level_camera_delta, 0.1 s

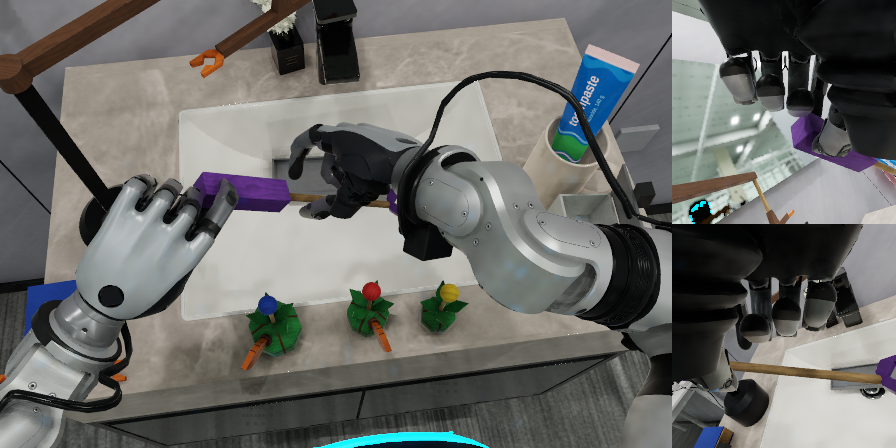R -29 436 244, -61 77 -15, 27 3 -96, 32, tips -11 -75 149, -12 -121 147, 6 -80 107, 19 -83 99, 33 -86 91. L -95 400 220, 37 38 85, 54 -83 14, 21, tips -5 78 146, -8 113 144, 7 78 106, 19 80 98, 33 85 91. Camera 669, 0 90 44, 100 0 0

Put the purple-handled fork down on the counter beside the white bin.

R497508500500501500504t500499500i500501500 L500500500500500500483t500500500
